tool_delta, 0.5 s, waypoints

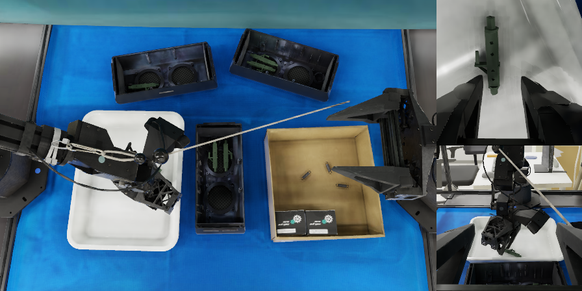R 163 520 158, -100 -1 2, 2 1 100, 69. L -162 802 141, 0 100 0, 85 0 -52, 30. Camera 823, -2 96 29, 100 2 0

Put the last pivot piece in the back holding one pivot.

R500500500500500500500 L497493505502499500501
